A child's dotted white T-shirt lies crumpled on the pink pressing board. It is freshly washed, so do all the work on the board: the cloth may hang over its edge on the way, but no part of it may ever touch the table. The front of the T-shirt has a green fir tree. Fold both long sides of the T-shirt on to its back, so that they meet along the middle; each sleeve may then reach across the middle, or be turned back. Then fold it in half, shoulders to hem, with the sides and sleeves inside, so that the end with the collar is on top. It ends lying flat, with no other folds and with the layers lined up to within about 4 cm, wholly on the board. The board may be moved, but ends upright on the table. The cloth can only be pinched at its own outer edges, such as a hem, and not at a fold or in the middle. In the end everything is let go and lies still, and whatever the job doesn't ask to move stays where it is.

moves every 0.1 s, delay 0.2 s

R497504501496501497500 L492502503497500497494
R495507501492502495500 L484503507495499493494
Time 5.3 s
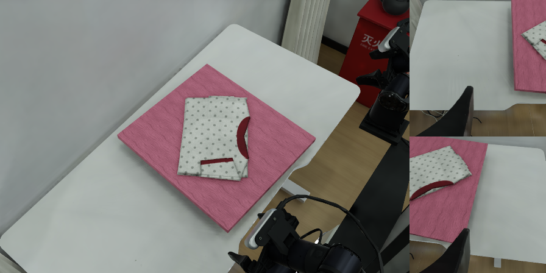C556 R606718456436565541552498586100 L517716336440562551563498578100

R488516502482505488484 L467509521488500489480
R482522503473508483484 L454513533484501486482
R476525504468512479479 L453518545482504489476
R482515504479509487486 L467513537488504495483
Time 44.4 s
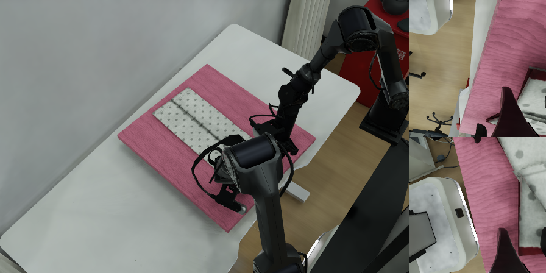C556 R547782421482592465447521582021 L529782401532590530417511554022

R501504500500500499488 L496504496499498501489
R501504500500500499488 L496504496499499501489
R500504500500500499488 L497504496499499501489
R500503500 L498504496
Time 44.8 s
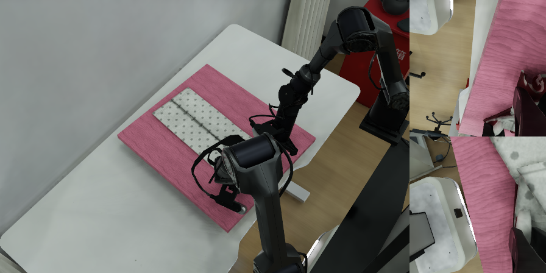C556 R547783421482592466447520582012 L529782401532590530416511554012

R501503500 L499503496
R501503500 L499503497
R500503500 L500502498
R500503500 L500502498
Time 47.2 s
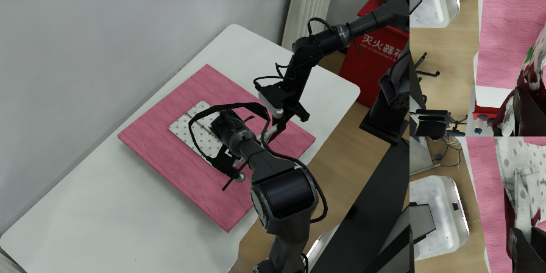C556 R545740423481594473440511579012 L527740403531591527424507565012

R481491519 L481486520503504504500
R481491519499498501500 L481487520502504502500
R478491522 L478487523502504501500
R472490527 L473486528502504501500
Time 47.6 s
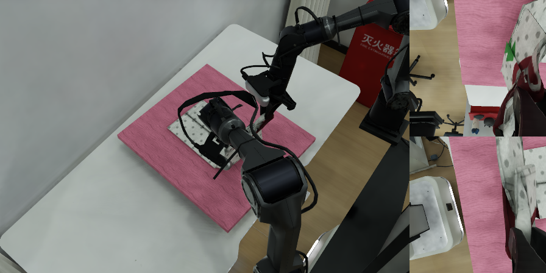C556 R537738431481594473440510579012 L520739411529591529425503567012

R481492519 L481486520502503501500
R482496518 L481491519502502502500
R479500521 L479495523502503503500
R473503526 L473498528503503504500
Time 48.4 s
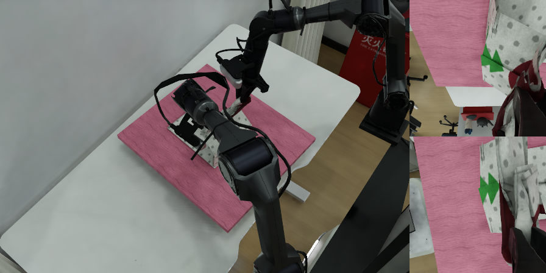C556 R522741447481594472439511579012 L504742427527591531426499568012

R483506517 L482500518502502503500
R485510514498498500500 L484505515502502502500
R484516514498498500500 L485511516501503502500
R481522516497498499500 L482516520501503502500
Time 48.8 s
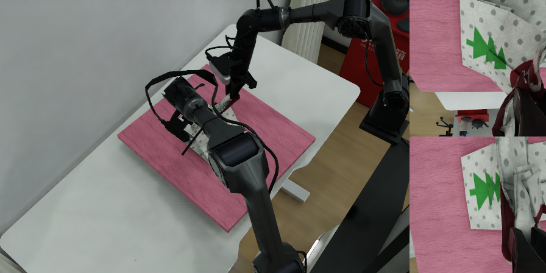C556 R515745454481594472440511579012 L498747433526591532426497567012

R487515512 L487508515502502501500
R490512509 L489506512501502501500
R490511507498499501500 L490505511501503500500
R490511507 L491505512501503500500
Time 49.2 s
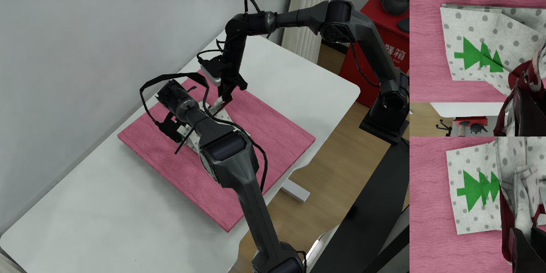C556 R510754459484594470439514578012 L493756438526591531426498568012

R491510507498499501500 L493504509501503500500
R491507506 L495501508
R492503505 L496497507
R494500503498499501500 L497494507501502500500
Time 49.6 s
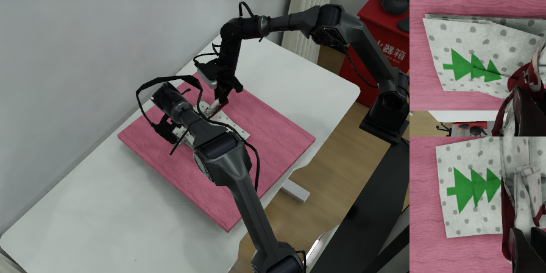C556 R508761462485594469439516578012 L489763441527592530427499569012

R495499502 L498493506
R496499501498499500500 L498493506
R496499501 L498493505501502500500
R496499501498499500500 L498493505
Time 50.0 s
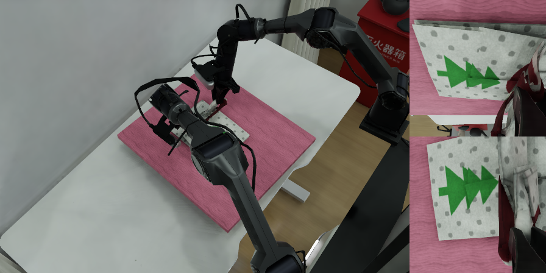C556 R506764463485594468439517577012 L488765443527592530428499569012

R497497500 L499490503
R498494499 L500488502
R498492499 L501487502
R498491499 L501486502
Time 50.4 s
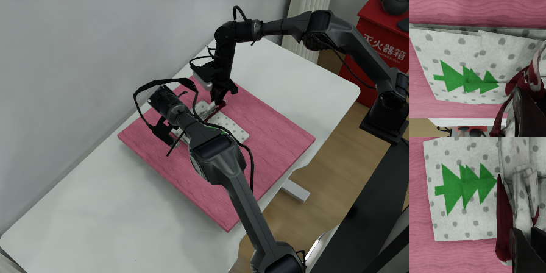C556 R506766464486593467439518577012 L487768443527592529428500569012

R498492498 L501486502
R499493498 L501488502
R499494499 L501490502
R499495500 L500492502
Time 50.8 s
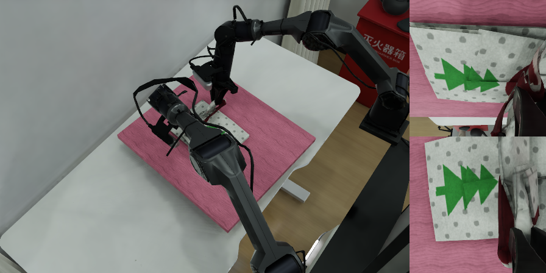C556 R505766464486593466439519577012 L487766443528591529428500570012

R499496500 L500493502
R499497500 L500495501
R499498500 L500497501
hold
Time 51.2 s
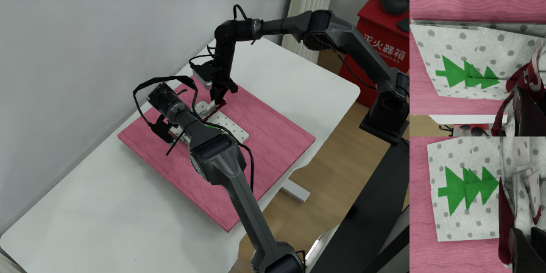C556 R505765463486593466438519577012 L487765444528591530428499570012

hold
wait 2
R498500502 L499500503
R496500505 L497500505
R495501506 L495501506
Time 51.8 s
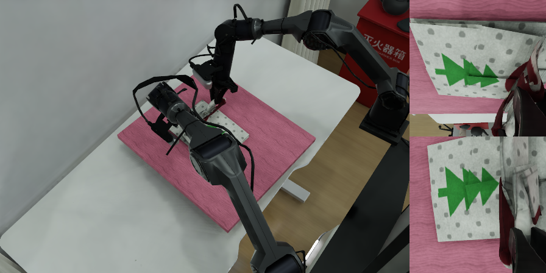C556 R505764464485593466438518576012 L487764444528591530429498570012

R496505507 L495506505
R497508507 L495509504497500498500
R498508505 L495510501497499498500
R500507503500501498540 L497509498497499499540
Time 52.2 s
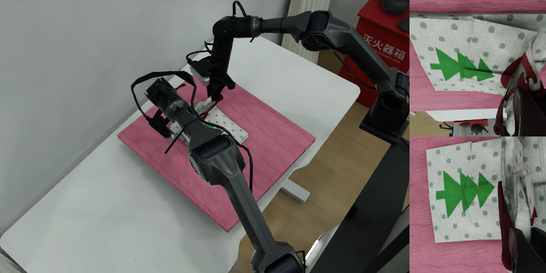C556 R502762465484593466437517576012 L485762447528591532430496571012

R502507502500501498540 L497509497498499499540
R502506501500501498540 L497508497498499499540
R502507501500501498534 L497509497498499499535
R502507501500501498521 L498509496498499499522
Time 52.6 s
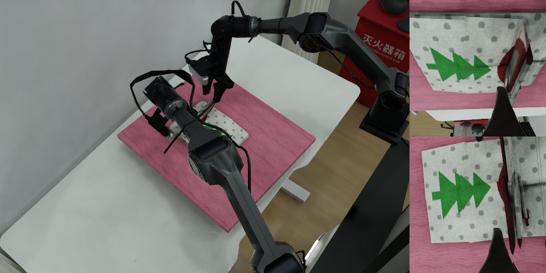C556 R502762466484593466437517576058 L485762448528591531430497571059

R502506501500501498507 L498508497498499499508
R502504502 L499505498
R501502501 L499504498
hold
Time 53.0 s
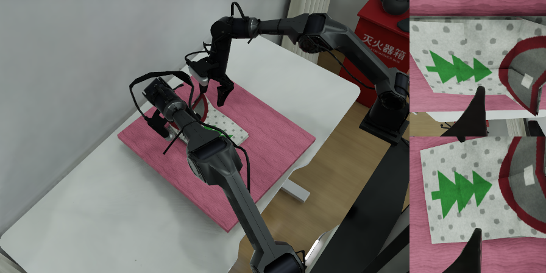C556 R502764466485593466438519576079 L485764447529591530430499571080

hold
hold
hold
hold
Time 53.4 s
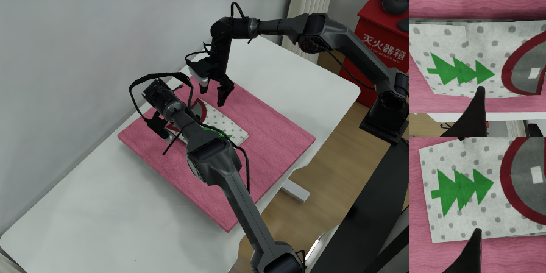C556 R502764466485593466438518576079 L485764447529591530429499571080

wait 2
R504499503501500500500 L501499492499500502500
R507498504502500500500 L501498483499500503500
R516496509505500500500 L501495463499500507500
R522493513508501501500 L499490450500501510500
R526491517510500503500 L498488438500502513500
R527490519511500503500 L497488433499503514500
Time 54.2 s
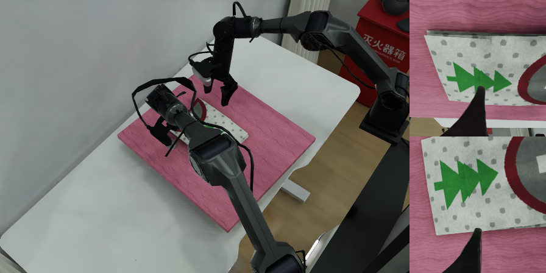C556 R507764467488594468439519577079 L487765437528593525429502571080

R528491519512500503500 L497489430499503514500
R529491519512500503500 L498490430499503514500
R529491519512499503500 L499490430498503514500
R529491519512499502500 L499491429498503514500
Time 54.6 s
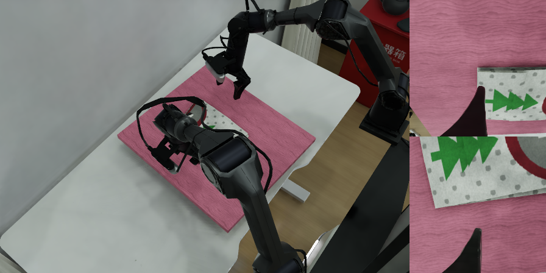C556 R516761473487597478440510580079 L488761413517596521431496572080

R530491519512499502500 L499491428497504514500
R530491519512500502500 L499491428497504514500
R530492519511500502500 L499491428497504514500
R530491519511500502500 L499492428497504514500
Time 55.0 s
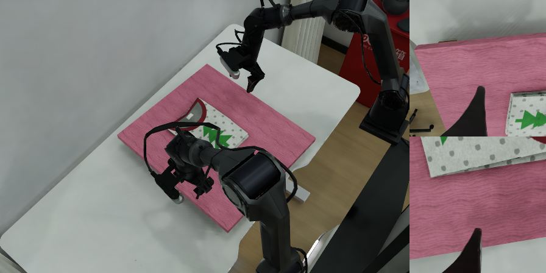C556 R528758479486599492440498580079 L489758385503599516434490575080

R529492518511501502500 L500493430497504513500
R528492517511501502500 L500493432496504513500
R521493513509501502500 L499494448497503510500
R515495510507500502500 L499496464498503508500
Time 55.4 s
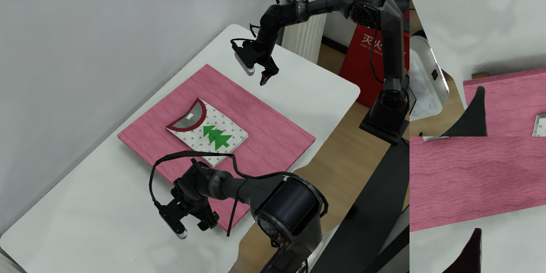C556 R538756485485599503440489579079 L490755361491599511437485576080

R508497506504500502500 L498497483500503505500
R503498503502500502500 L498498494500503504500
L497499499501502503500
L498499500
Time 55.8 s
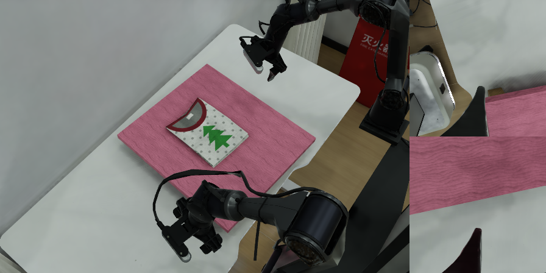C556 R542755487485598508441484579079 L490754351486599509439484578080

L498499501
L499499501
L499500501
L499500501
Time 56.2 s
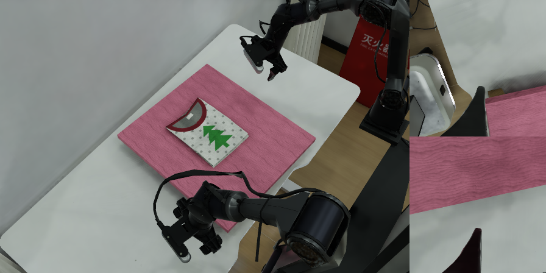C556 R542754487484598508441484579079 L490754351485598510440483578080

hold
hold
hold
hold
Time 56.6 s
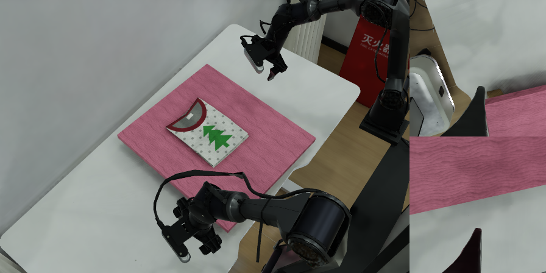C556 R542754488483598509441483579079 L490754351484598511441482578080

hold
hold
hold
hold
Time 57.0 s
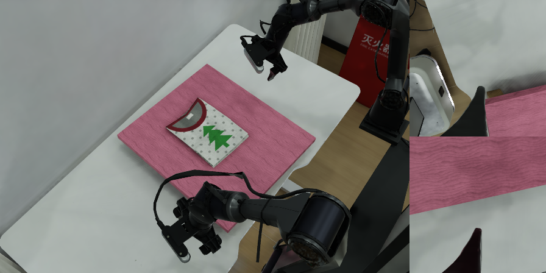C556 R542754488483598509441483579079 L490754351484598511441482578080

hold
hold
hold
hold
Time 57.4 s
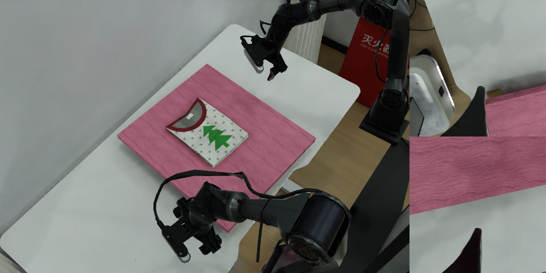C556 R542754488483598509441483579079 L490754351484598511441482578080

hold
hold
hold
hold
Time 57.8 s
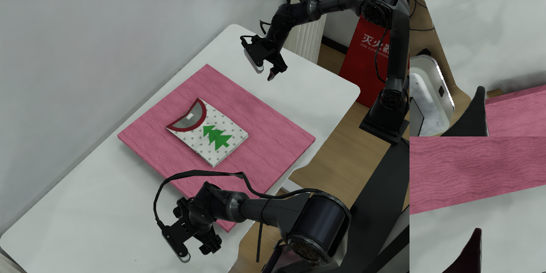C556 R542754488483598509441483579079 L490754351484598511441482578080

done
